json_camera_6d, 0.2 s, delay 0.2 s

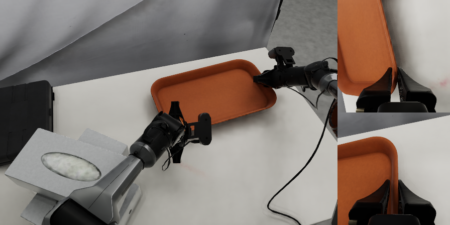R 313 -115 933, -40 -7 91, 91 -6 40, 11. L 35 57 798, 20 6 98, 2 100 -7, 8. Camera 733, 0 -59 -81
{"right": {"position": [0.313, -0.115, 0.933], "rotation": [-0.028, -0.995, -0.094, 0.915, -0.063, 0.399], "gripper": 0.011}, "left": {"position": [0.035, 0.057, 0.798], "rotation": [0.979, -0.038, -0.200, 0.025, 0.997, -0.067], "gripper": 0.008}}

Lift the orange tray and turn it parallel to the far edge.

{"right": {"position": [0.331, -0.108, 0.945], "rotation": [-0.001, -0.994, -0.109, 0.936, -0.039, 0.350], "gripper": 0.000}, "left": {"position": [0.041, 0.050, 0.823], "rotation": [0.968, 0.010, -0.252, -0.023, 0.999, -0.049], "gripper": 0.000}}
